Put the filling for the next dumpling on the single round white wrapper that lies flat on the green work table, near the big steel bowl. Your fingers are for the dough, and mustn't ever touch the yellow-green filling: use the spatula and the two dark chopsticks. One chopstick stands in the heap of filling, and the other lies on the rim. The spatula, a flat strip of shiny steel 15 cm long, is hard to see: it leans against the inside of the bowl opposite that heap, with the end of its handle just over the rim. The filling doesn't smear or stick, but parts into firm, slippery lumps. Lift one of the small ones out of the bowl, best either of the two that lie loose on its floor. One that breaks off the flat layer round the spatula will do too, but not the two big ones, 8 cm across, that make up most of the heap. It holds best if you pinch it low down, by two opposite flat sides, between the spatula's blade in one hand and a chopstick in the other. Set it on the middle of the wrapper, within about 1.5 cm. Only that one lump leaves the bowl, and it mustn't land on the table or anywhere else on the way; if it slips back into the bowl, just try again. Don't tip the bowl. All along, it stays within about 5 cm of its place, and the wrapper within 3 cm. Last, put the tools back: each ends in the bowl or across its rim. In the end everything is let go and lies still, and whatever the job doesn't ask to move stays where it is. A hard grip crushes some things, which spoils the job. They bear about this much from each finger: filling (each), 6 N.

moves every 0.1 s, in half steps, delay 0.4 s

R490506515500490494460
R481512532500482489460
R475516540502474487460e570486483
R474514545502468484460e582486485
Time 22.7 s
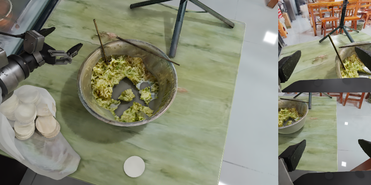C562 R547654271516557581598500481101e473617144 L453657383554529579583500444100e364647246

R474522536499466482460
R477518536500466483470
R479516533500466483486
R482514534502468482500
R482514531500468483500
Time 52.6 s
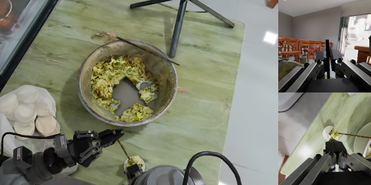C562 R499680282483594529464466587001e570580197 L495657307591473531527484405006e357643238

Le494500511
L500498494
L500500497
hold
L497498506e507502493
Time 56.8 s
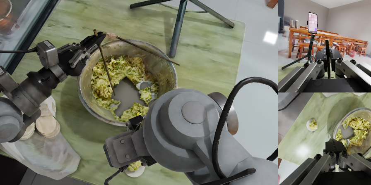C562 R500648298480594528462466586001e571578207 L483627359572492569565472429006e360646248

R508498531503498506500 L490498554494482506495
R509498536504496507500e501494510 L486506561490480507495
R512500536503500506500 L486500561490480504495e528506553
R512502536503498506500 L482498562491480503495e518502565
R512504538504496507500 L484500565494482506495
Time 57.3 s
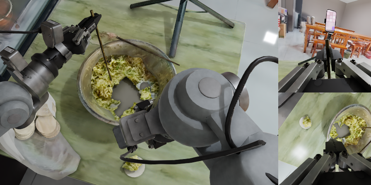C562 R502648306477593529462464585001e572579211 L478628375557502582579471446006e367649257

R516508540504498507500 L483502569493482507495
R509506524 L489502544494488503495e512496550
R508518517501498507500 L485498545496488501495e503492558
R508530517503494509500 L482504559494486506495
R517540517503496509500 L479502570493482507495
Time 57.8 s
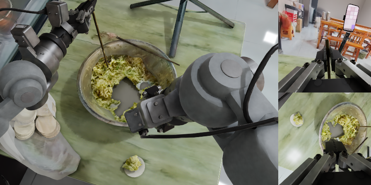C562 R505648316470590532461458582001e572579214 L473631392539514591590471466006e376651269

R510526510 L486500546496488504495e512490550
R511538500500498506500 L492520535497492500495e489486544
R511552495503496509500 L489544538497492503495
R519558491503498509500 L489550535496494504495
R514556495501498507500e493526487 L497554514e486494514
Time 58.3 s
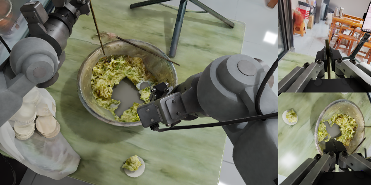C562 R508654321463587533461453579001e571582214 L468632406526521594594473480006e382650280

R508556503501496507500e493532498 L503562494e477496505
R506556506503496509500 L506576486
R506534503 L506550489
R503530509501500504500 L506546483
R494532517 L510544479e487498501
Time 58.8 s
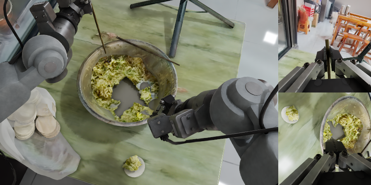C562 R511665320458584534461449577001e570585212 L467641412521523595595472486006e381648287

R497534511500500503500 L512550478e484496507
R496526510 L506538483
R495520513 L506528486
R493518513 L506528486
R496510507 L506518492e493496510
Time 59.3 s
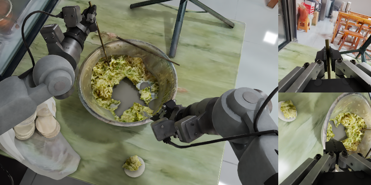C562 R511676323453581535462445575001e569590214 L469656408521524595595473486006e378649285

R498508504 L504514493e490494515
R497508506 L503510494
R494510506 L503514494
R494510506 L502512496
R497508506 L503512494
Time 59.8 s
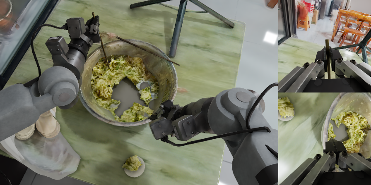C562 R510680325452581535462445575001e568593217 L470662405521524595595473486006e377648285

R497508506 L504512493e493494513
R497508506 L504512493e491494514
R497504503 L501504499
hold
hold
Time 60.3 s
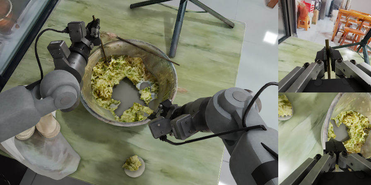C562 R509682327452581535462445575001e568594219 L470665404520524595595473486006e376648286

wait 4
R500500500501500501514 L500500500500500500525
R500500500501498501514 L500500500500500500525
R500502497500498500511 L500500500500500500519
L500500500500500500506
hold
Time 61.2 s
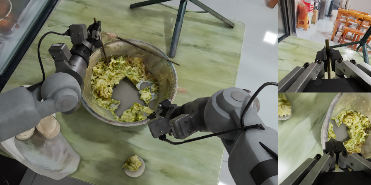C562 R509683327452581535462445575001e568594219 L471666403521524595595473486006e376647287

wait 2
R510482493 L495496480
R522464485 L492492460
R530434485 L491472442500496500500
R529414487 L490456435500492500500
R521412493 L500440450501492499500
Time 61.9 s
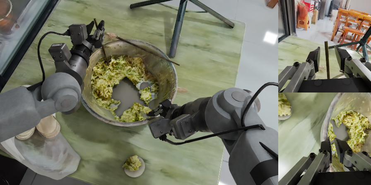C562 R509683327451580534462445574014e568594218 L470666403521524595595474486029e375647287

R513418496 L504436466500494497500
R503450500 L503458486e503498509
R501480504e499506496 L504482496e497496511
Re497510500 L501496499
hold
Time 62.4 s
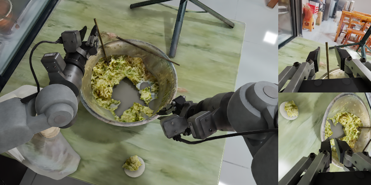C562 R515667322451581534462446575014e570587212 L467657391514524596596475492029e373648282

hold
hold
hold
hold
hold
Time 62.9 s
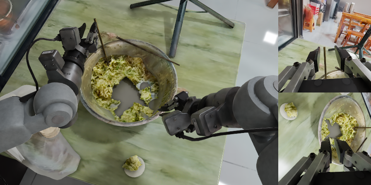C562 R516662322452580535462445574014e570586210 L467654390514523596596474493029e374648283

hold
hold
hold
hold
hold
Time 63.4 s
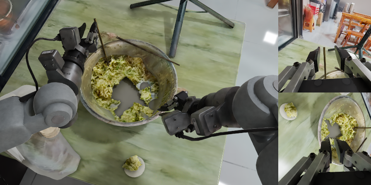C562 R516662322451580535462445574014e570586210 L467653390514523596596474492029e374648283

hold
hold
hold
hold
hold
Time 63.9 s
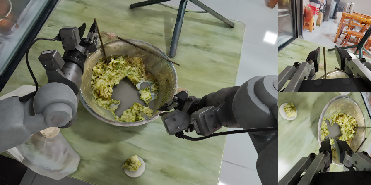C562 R516662322451580535462445574014e570586210 L467653390514523596596474492029e374648283

done
